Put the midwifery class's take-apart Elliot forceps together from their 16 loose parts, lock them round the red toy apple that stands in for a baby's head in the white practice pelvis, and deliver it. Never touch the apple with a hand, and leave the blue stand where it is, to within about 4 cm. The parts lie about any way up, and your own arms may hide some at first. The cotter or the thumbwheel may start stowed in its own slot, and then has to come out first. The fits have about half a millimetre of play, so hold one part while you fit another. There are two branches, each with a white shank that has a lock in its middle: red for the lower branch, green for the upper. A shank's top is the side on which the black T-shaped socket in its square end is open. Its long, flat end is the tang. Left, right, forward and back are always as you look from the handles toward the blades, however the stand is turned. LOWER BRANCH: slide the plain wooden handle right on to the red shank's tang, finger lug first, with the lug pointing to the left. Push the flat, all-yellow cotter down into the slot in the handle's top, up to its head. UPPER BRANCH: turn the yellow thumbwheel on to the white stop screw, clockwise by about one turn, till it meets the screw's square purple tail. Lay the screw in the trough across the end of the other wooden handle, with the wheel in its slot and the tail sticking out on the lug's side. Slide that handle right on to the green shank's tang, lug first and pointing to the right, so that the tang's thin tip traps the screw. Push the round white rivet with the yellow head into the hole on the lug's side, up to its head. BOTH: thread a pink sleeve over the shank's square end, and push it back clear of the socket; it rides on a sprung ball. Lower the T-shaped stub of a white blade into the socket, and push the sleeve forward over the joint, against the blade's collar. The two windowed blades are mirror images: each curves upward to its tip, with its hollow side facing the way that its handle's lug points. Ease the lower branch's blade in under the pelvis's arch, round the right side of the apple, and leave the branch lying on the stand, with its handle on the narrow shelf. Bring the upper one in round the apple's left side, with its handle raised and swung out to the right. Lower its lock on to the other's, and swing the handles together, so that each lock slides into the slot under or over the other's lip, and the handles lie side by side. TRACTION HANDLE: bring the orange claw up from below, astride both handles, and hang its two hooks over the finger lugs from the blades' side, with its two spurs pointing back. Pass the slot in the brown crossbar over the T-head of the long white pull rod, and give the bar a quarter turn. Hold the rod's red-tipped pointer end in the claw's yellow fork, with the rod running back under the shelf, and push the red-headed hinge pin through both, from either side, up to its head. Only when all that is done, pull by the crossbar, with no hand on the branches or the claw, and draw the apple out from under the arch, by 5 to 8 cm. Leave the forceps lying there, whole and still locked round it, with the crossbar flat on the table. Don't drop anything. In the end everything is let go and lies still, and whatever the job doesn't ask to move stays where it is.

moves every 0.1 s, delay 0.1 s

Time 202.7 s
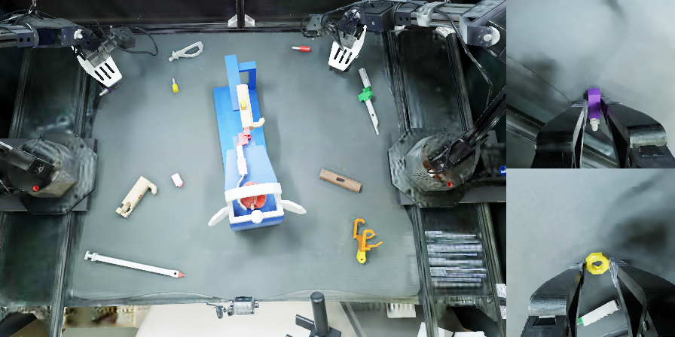C576 R557706374501600501546499589023 L401706360500600500568500427011

R502504499499500499477 L499500499500500500490
R502504500
R502504499
R502504499
R502504500
R502504500
R502504500
R502504499
R502504499
R502504499
R502504499
R502504499
R502504499
R502504499
R502493499 L500490500
R502483499 L500480500
R498469501500497501490 L503469501500504500490
